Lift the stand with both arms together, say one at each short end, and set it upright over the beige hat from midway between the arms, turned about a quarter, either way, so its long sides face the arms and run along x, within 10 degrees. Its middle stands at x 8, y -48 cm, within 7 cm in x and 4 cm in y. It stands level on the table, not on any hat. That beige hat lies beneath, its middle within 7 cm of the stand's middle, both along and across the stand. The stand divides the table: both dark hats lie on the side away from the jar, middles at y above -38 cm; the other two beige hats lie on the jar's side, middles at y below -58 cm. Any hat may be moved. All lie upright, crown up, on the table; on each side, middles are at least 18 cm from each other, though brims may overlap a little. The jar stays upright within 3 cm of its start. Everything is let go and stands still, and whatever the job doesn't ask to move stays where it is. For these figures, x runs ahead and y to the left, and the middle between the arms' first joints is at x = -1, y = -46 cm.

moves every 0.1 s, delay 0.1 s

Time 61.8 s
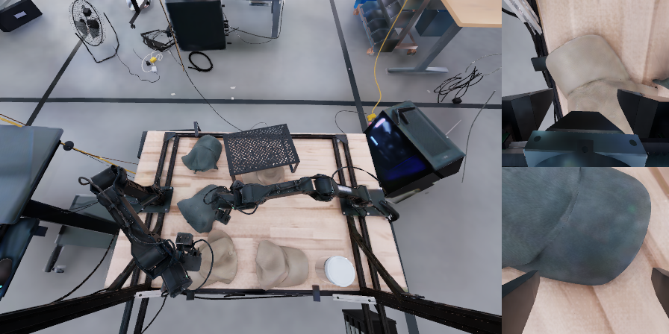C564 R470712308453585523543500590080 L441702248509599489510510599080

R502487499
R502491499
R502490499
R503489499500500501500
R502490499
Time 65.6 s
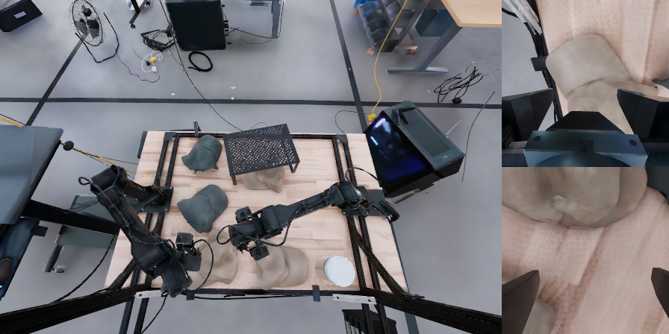C564 R495702268467594491453492588080 L441702248509599489510510599080

R514500475501480497500
R514500474501480497500
R514500474501480497500
R514500475500480497500
R514500474500480498500
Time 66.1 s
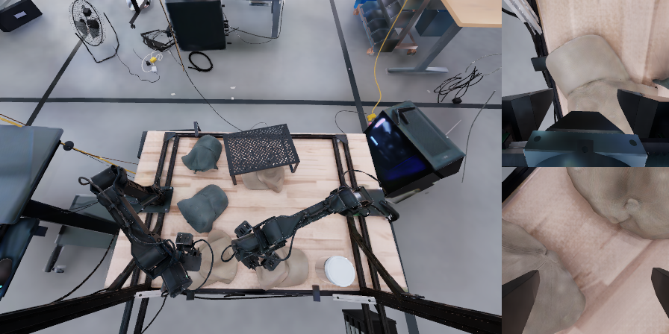C564 R502702255477596482425494566080 L441702248509599489510510599080

R514500474499479499500
R515499473499479500500
R515499473498480501500
R515499473498480502500
R515500473498480503500
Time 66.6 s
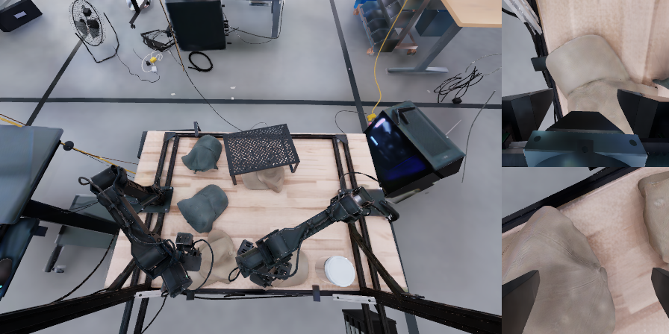C564 R510702242486595472407496536080 L441702248509599489510510599080

R516499471497480503500
R516499471497481503500
R510498481498488502500
R508499485498491502500
R508499485498491502500
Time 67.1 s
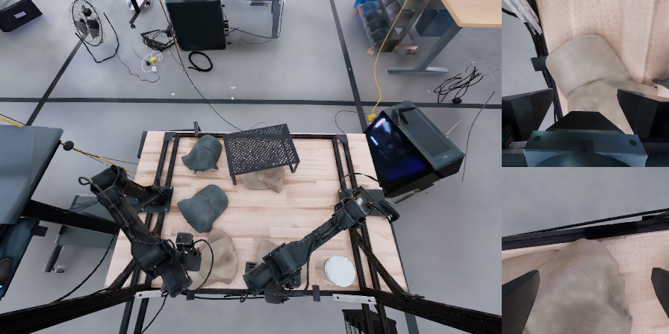C564 R516702232490593465401494512080 L441702248509599489510510599080

R509500484498490502500
R508499486499491502500
R504499492499496501500
R502499494499497501500
R503500494499496501500
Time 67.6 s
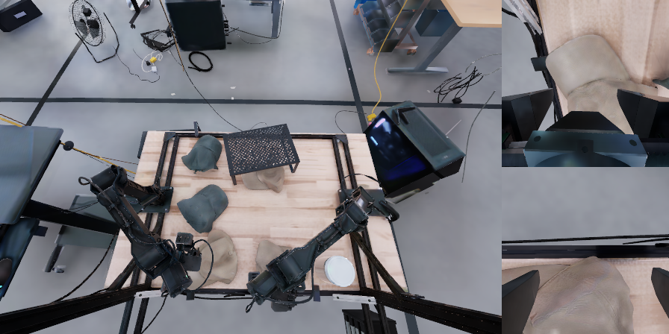C564 R519702226493592461400492500080 L441702248509599489510510599080

R504499493499496502500
R503500495499497501500
R502499496499498501500
R502498495500498501500
R502499495500498501500
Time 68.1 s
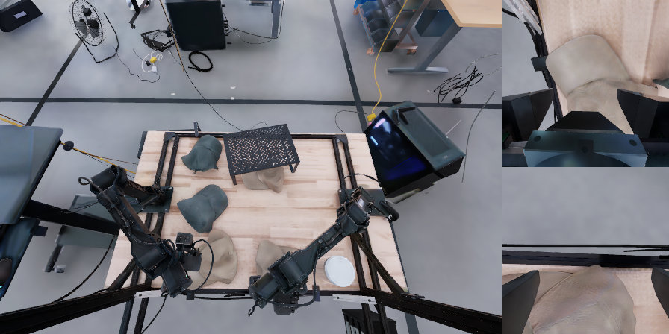C564 R521702224493591460401490495080 L441702248509599489510510599080

R502499495499497501500
R501500498
hold
hold
hold
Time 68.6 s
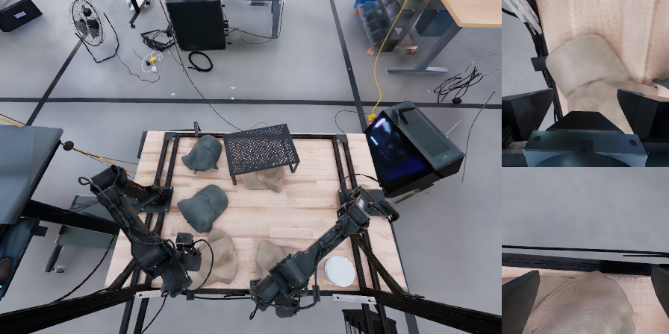C564 R521701222494591459401490492080 L441702248509599489510510599080

hold
R500514500502500498500
R501528500504500495500
R501536501505500493500
R500537501505500494500
R501532500504500495500
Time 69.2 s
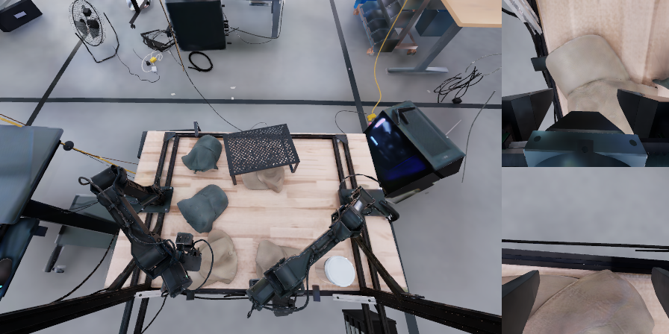C564 R522714223501593464400498492080 L441702248509599489510510599080

R501530500503500495500
R500529501503500496500
R500519505503500498500
R499511510503500500500
R501504517505500500500
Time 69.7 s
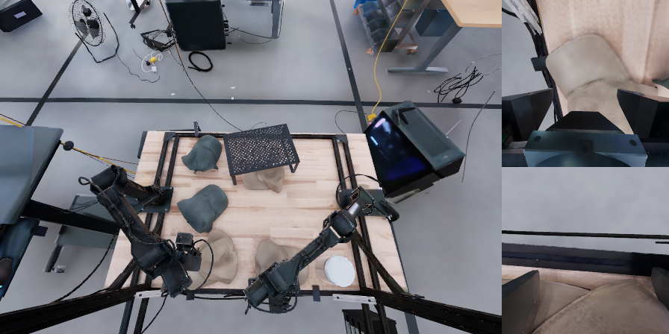C564 R522726225506595470400504492080 L441702248509599489510510599080

R504502521507500501500
R510501527508500501500
R513501532509500501500
R515501534510500501500
R515502535511500501500
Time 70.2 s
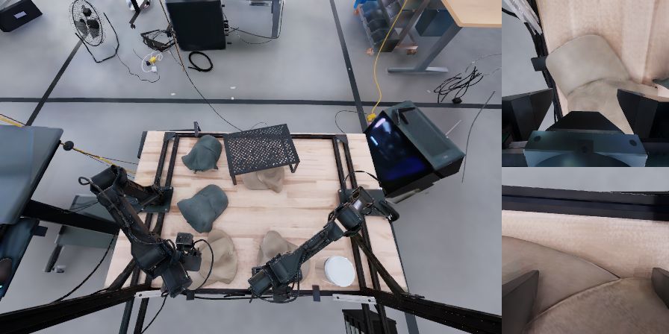C564 R526726236505598481400504492080 L441702248509599489510510599080

R510502523507500500500
R510501523507500500500
R513501529509500501500
R511502524507500501500
R509501525506501501500
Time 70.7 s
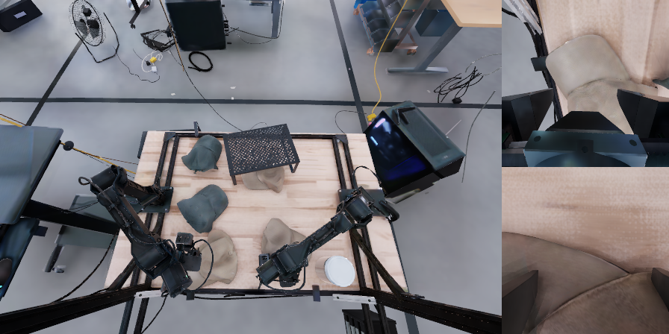C564 R532726251503600497400503493080 L441702248509599489510510599080

R510501530506502500500
R508501524504502500500
R504501525502505500500
R503501531501510500500
R502501526501509500500
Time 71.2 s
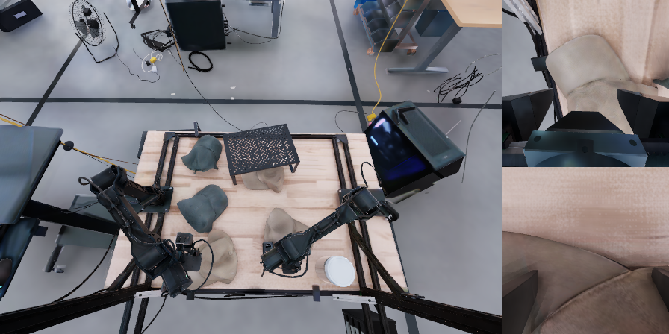C564 R535726264503600501400503500080 L441702248509599489510510599080

R502501527500510500500
R503501531500512500500
R502501526500510500500
R504501525500510500500
R507501530500512500500
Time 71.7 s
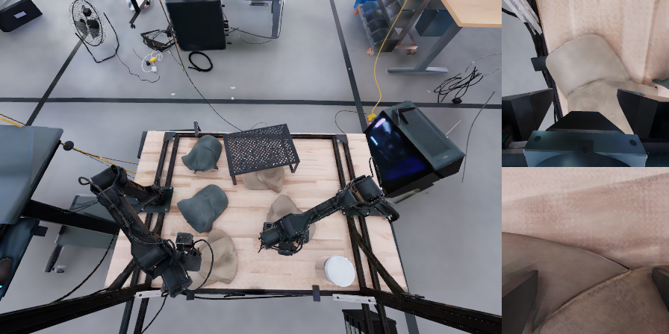C564 R536726276503600501401503517080 L441702248509599489510510599080

R506501525500509499500
R507500524500510499500
R510500529500512500500
R508501524501510500500
R509501523501510500500
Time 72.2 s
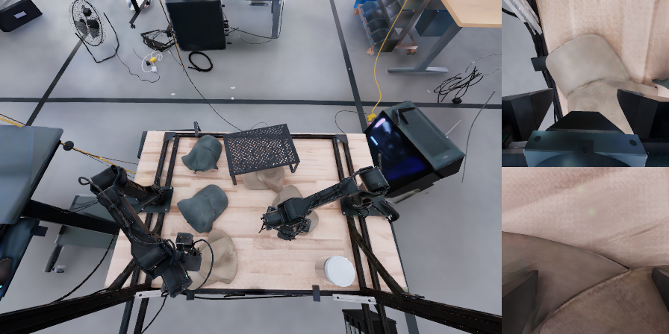C564 R539727290504600500407503537080 L441702248509599489510510599080

R512500527500512500500
R511501524500510500500
R512501523500510500500 L494500501501503500500
R516501527500512500500 L488501502502506499500
R513501523500510500500 L490501502502505499500
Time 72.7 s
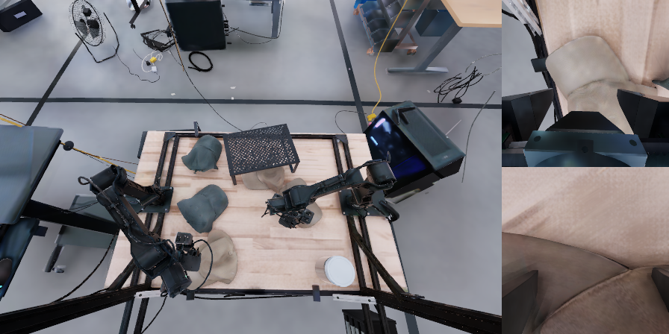C564 R544727300503600500414503551080 L440702249509599489512510599080

R514500521500510500500 L488501502503507499500
R519501524500512500500 L483502503505511498500
R514501518501509500500 L487501502504508498500
R511501512501506500500 L488501502503508499500
R511501513500506500500 L485501503504510498500
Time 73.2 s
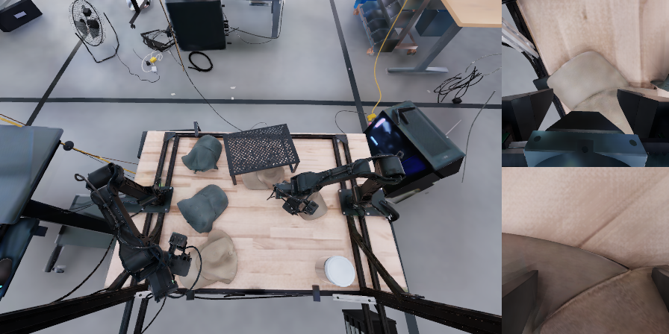C564 R551727311503600500424503565080 L434703249510599494526504596080

R507486508500504500500 L482502503505511498500
R499472499500500500500 L484501502504510499500
R494464493500497500500 L492500502502505500500
R495467494 L497500501
R495472495500498500500
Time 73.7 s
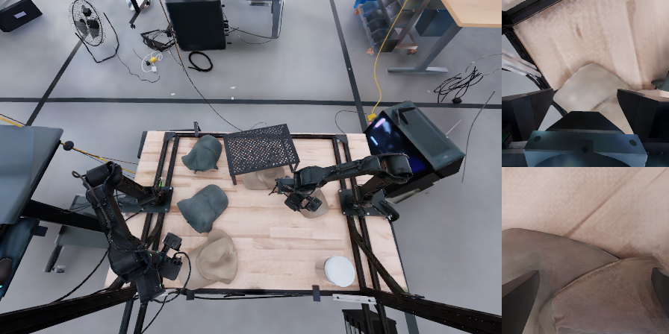C564 R551715312503600500425503567080 L427703250511599497540498592080

R496477496
R498487497
R498489498500499500500
R498489498
R498488498
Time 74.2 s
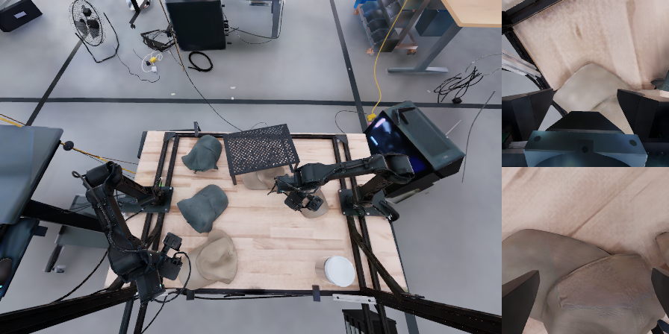C564 R549707310503600500424502565080 L427703250511599497540498592080

R499491498500499500500
R499493499
R499494499
R499495499
R499495499
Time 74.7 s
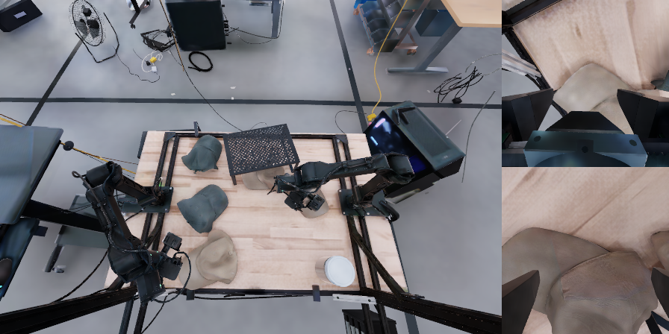C564 R549704310503600500424502565080 L427703250511599497540498592080

R499495499
R499495499
R500497499
hold
hold
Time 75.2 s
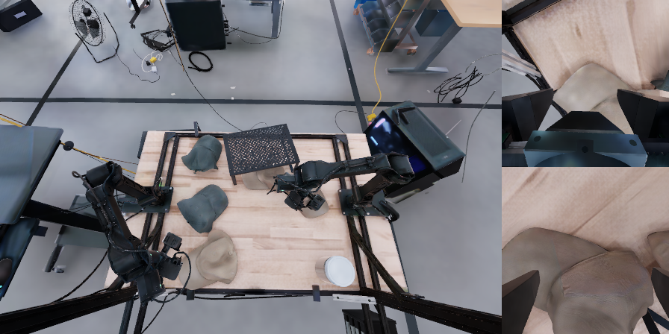C564 R549702310503600500424502565080 L427703250511599497540498592080

hold
L499510498500496500500
L498519495500491500500
L497530494500487500500
L497535493500486500500
L498525496500491500500
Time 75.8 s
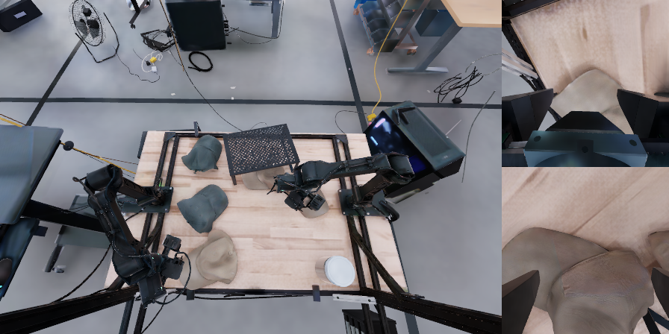C564 R549702310503600500424502565080 L426713248512599499525498597080

L499525498
L499531498
L499528499
L502520499
L505517498
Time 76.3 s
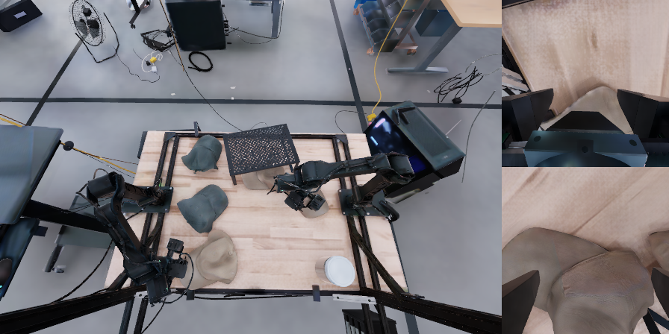C564 R549702309503600500424502565080 L426725248512599500522498598080

L513512499
L519504499
L525500504
L527500508
L531500510
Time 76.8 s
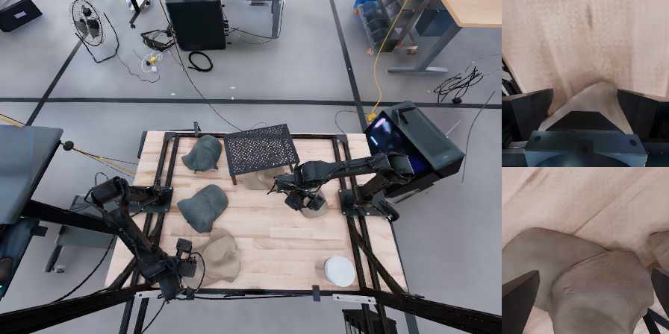C564 R549702309503600500424502565080 L436728249512599500521498598080

L535500509
L524500505
L524500505
L529500505
L525500505
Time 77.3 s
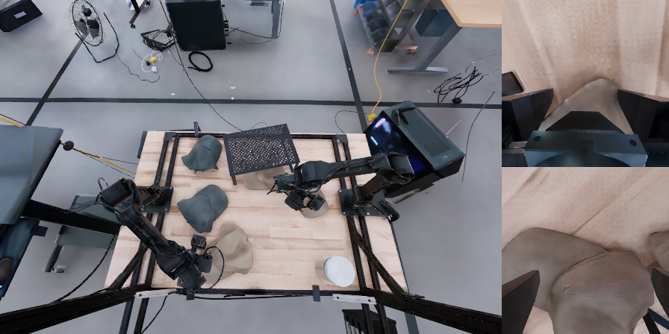C564 R549702309503600500424502565080 L451728252511599499521498598080

L524499505
L530500505
L525500505
L524500505
L529500505
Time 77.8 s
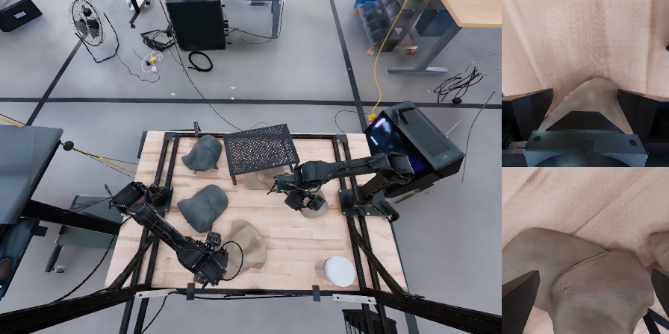C564 R549702309503600500424502565080 L462728255511599499522499598080

L525499504
L525500504
L530500505
L525500505
L524499504
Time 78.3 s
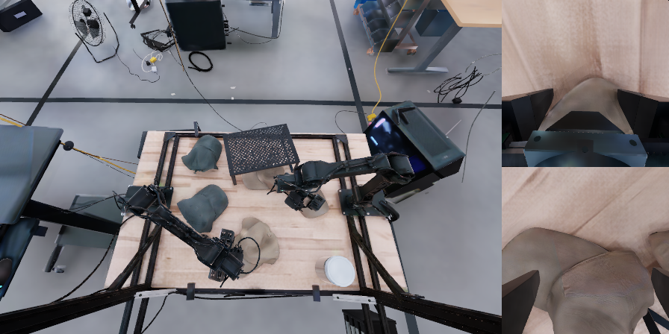C564 R549702309503600500424503565080 L477728258511599499522499598080

L529500505
L525500505
L525500505499501497500
L530499504499501494500
L525499504499500495500
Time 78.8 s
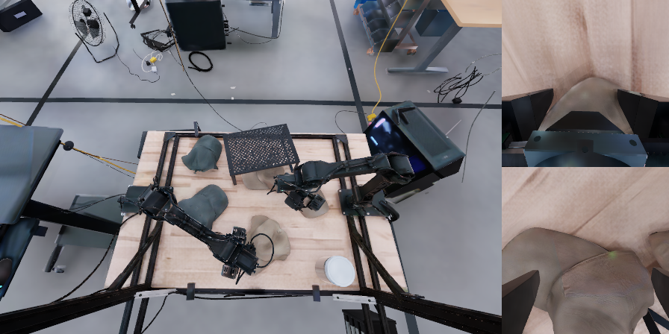C564 R549702309503600500424503565080 L490728260514599497522499598080

L526499501499497494500
L531500499498495493500
L526499500498495494500
L526499498499492493500
L531499495499488492500
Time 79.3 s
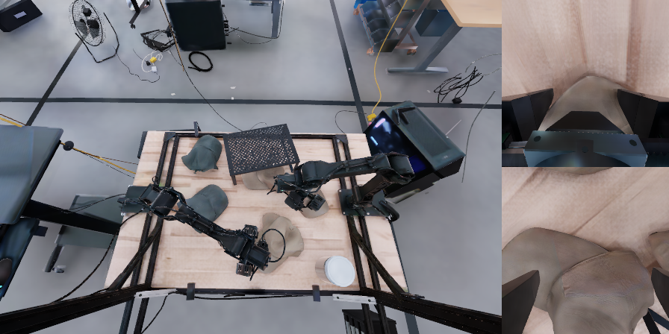C564 R549702309503600500424503565080 L503728260525597497515499599080

L525499495499490494500
L526499497500490494500
L531499497500488493500
L530499498500487493500
L525499500500489495500
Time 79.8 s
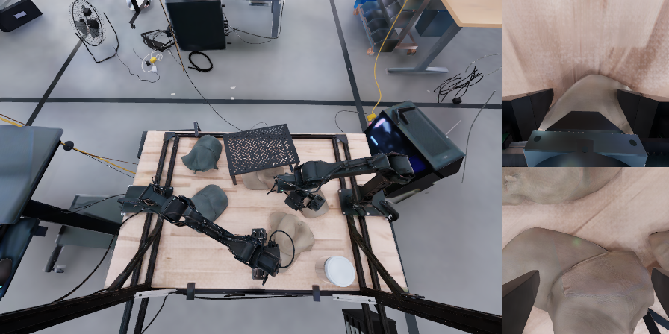C564 R549702309503600500424503565080 L518728258537593504493499600080

L510487500501495497500
L498474500
L490460498499502498500
L488450497497502497500
L488455497498502496500
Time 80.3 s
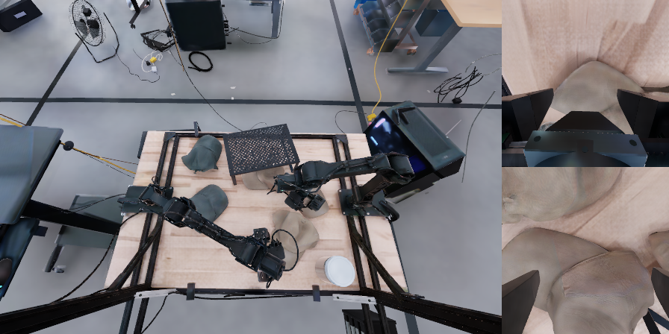C564 R549702309503600500424503565080 L518716258540591505489499599080

L490463498498501496500
L495482498
L498495499
hold
hold
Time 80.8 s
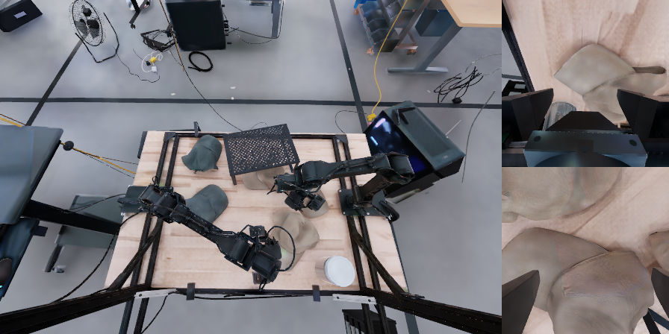C564 R549702309503600500424503565080 L516704257544590503491501600080

hold
R500495503499504502500 L494501511501504498500
R500492507498508503500 L488502523503507495500
R500489510497512504500 L484502531505509493495
R500488511497513505500 L483500533506510492495
R500490509498511504500 L486500527505508494500
R500490509497512504495 L486501527507509493500
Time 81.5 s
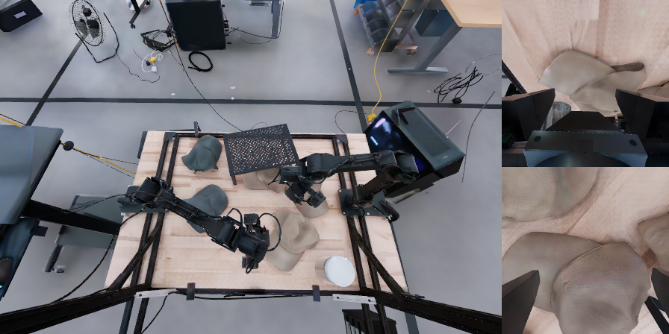C564 R549697314496600496436501577080 L509704271554584501505495600076

R500489511497515505495 L485500529508510491500
R499491509497512504500 L489501522506508493500
R500492509497512505500 L490500523507507493500
R500491511496515506500 L486499527510509491500
R500490514496518506500 L483500531513511490494
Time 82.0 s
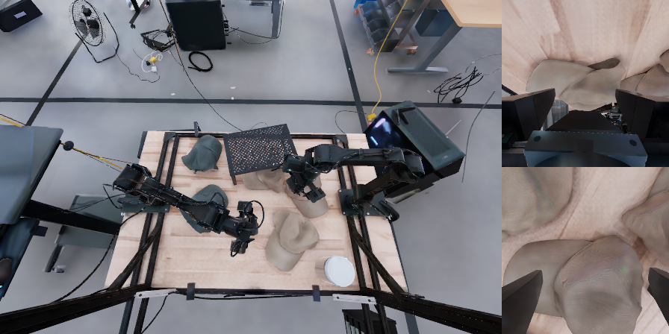C564 R548693318488599493453501588075 L503703282563577502517484597076

R500490514496518506500 L484500531513510490494
R500491514495518507500 L485500530513509490494
R500491514495518507500 L485500530514509490500
R500492515495518507494 L485500529515508490500
R500492514495517507494 L485500528516507491500
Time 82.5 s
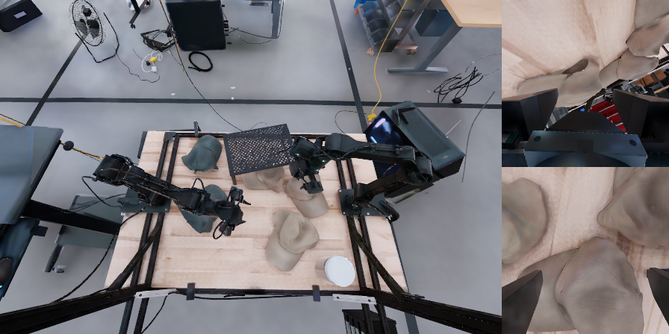C564 R548688326473596492486505599073 L495703298578562506529456585068

R500493514494517507495 L486500529517505491495
R500493514494517507500 L486500529517504491495
R501494515494518508500 L486499528517503492494
R501495515494518508500 L485499528518503493500
R500496516494517508500 L485499529518502493500
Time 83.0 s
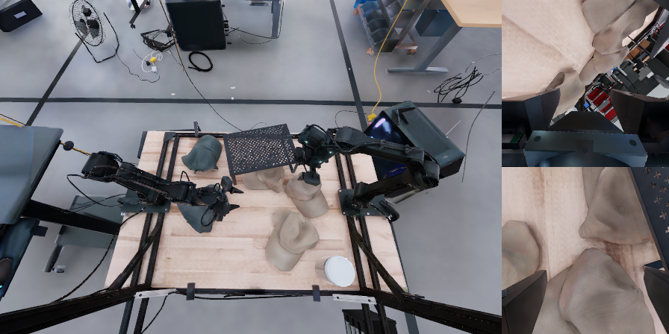C564 R548685333458591493515515598069 L488702312587547515527430566061

R500496516494517508500 L485500529518501493500
R500496515494517508500 L485500529518499494500
R500496515494516509500 L485499529519498494500
R500497516493516509494 L485499530519497495495
R500497517493516509494 L484499530518496496495
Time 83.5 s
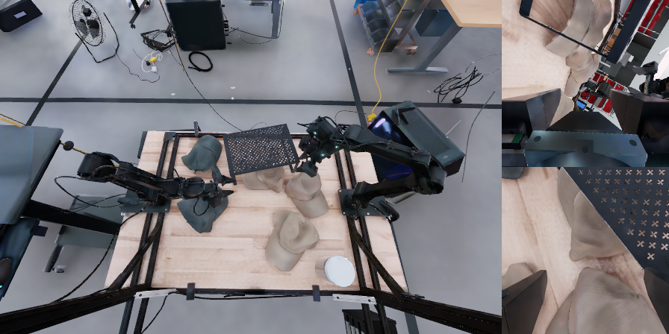C564 R548683342444583498539528588067 L480701326591530528517410540060

R500497517493516509495 L484499531518494497500
R501498517493516510500 L483500531518493498500
R501499517493515510500 L482499532517492498500
R501499518492515510500 L482499533516491499500
R501499518492515511500 L485500529513491499500
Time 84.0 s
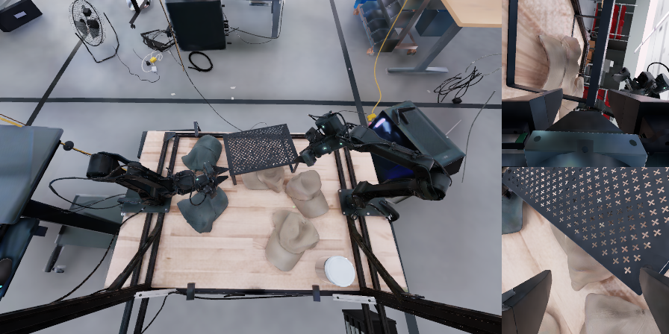C564 R549682350432573506555546570062 L472701342588516545511401513057

R500499518492514512500 L488500524511492500500
R500500519492514512500 L493499512506496500500
R500499519492513512500 L497500504
R501500520492513512494
R501499521492513513494
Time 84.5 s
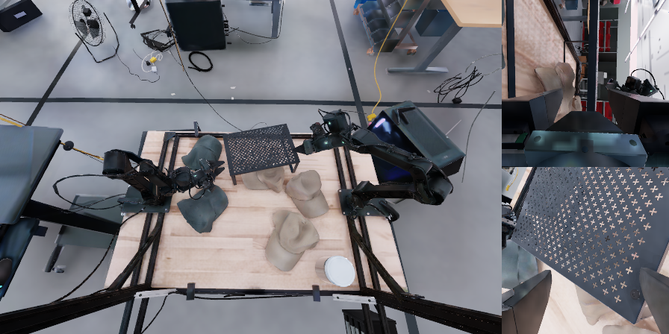C564 R549682359422561514559564550061 L469700348585511552510401504057

R501501522491512513495
R501502522491511513500
R501503523491510514500
R501505524491510515500
R501507526490509515500
